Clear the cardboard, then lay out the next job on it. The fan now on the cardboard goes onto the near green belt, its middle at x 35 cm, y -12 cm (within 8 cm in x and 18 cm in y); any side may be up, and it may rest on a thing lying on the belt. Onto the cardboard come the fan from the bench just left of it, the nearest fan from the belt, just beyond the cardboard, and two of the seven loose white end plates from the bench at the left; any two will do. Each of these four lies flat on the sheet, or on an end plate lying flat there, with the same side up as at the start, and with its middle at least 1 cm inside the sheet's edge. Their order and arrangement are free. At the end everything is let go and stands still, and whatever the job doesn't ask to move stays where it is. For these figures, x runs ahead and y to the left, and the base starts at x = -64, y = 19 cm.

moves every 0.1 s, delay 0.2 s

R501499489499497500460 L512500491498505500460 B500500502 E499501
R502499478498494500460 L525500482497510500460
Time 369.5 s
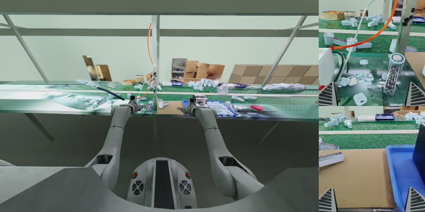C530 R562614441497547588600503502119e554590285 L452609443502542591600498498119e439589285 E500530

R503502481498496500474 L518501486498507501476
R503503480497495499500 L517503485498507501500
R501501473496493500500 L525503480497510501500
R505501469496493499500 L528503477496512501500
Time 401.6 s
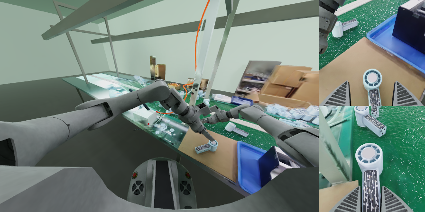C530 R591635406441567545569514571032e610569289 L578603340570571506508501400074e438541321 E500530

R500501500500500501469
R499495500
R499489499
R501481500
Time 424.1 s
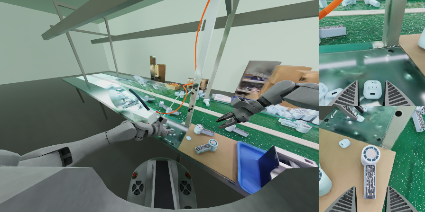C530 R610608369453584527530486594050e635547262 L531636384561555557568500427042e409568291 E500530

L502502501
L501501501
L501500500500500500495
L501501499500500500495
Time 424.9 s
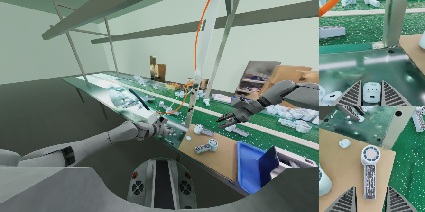C530 R610608369453584527530486594050e635547262 L532637385561555557568500427029e411569292 E500530

L500501500500500500494
L500501500500500500494
L500501500500500500495
L500501499500500500495
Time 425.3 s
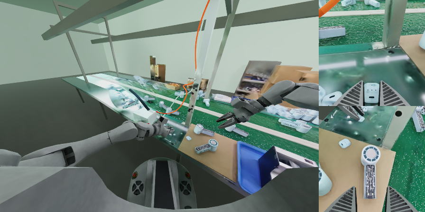C530 R610608369453584527530486594050e635547262 L533637385561555557568500427025e411569292 E500530

L498494498500500500507
L497488497
L496484498
L497483498
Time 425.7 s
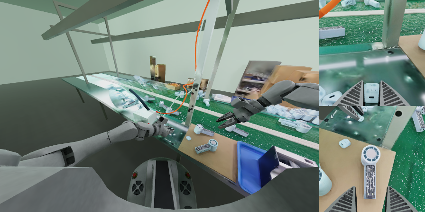C530 R610608369453584527530486594050e635547262 L532636385561555557568500427025e410569291 E500530

L498488499
L499494501
L499497501
L499497501
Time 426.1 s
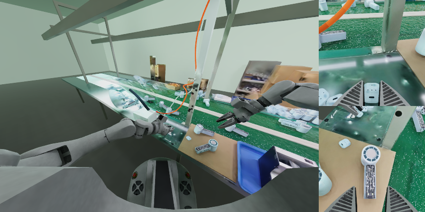C530 R610608369453584527530486594050e635547262 L531631384561555557568500427025e408567291 E500530

L499497501
L500497501
L500498501
hold
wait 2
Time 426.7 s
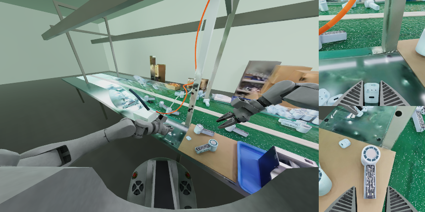C530 R610608369453584527530486594050e635547262 L531631384561555557568500427025e408567291 E500530

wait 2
L506500492500504500500
L511500483500508500500
L516500475500511500500
L519498472500513500500
L516498479500511500500
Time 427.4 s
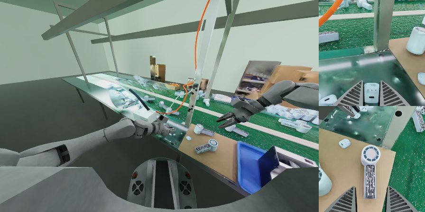C530 R610608369453584527530486594050e635547262 L534631379565555552563500422025e408566291 E500530

L515497480501510500500
L518498474501512500500
L517498475500511500500
L517498476501512500500
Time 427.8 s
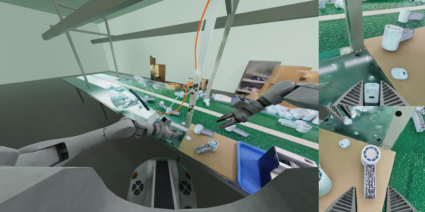C530 R610608369453584527530486594050e635547262 L541631368573555541549500413025e407564293 E500530

L520498472501514500500
L517498478500511500500
L515502481500509499500e507504504
L516507478501510499500e508506503
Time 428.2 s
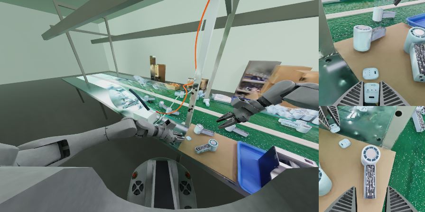C530 R610608369453584527530486594050e635547262 L549630357579555527533500405025e408562295 E500530

L511514484500507500500
L505516495
L501509500500500500514
L501504498500500500513
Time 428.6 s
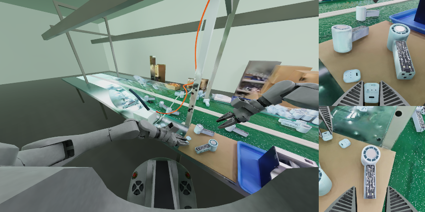C530 R610608369453584527530486594050e635547262 L553634351581555519522500403025e410563296 E500530

L501503498500500500507
L501502498
L501502498
L501502498
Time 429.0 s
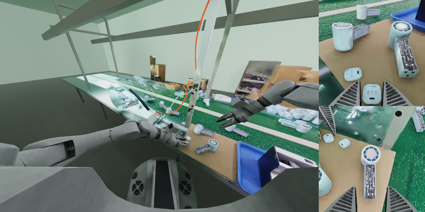C530 R610608369453584527530486594050e635547262 L553635351581555519523501403037e411564296 E500530

L495497497
L488493496
L480485495
L475480494
L473476494
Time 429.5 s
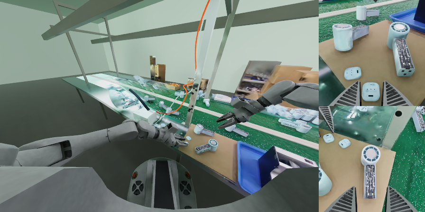C530 R610608369453584527530486594050e635547262 L551632350582555519522501403037e408562295 E500530

L474474494
L479478496
L483483498
L491491499
